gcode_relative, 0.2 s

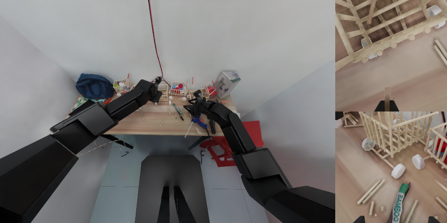R 526 -91 147, 59 63 -50, 74 -68 2, 46. L 579 102 127, 30 -11 -95, -43 -90 -3, 3. Base. Camera 218 27 608, 49 0 -87, -1 -100 0

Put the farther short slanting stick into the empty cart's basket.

T1 G91 G1 X24.7 Y17.2 Z-27.0 A-0.3 B-0.2 C1.5 S46.0
T2 G91 G1 X37.0 Y-11.3 Z26.7 A1.3 B2.0 C-2.4 S1.6
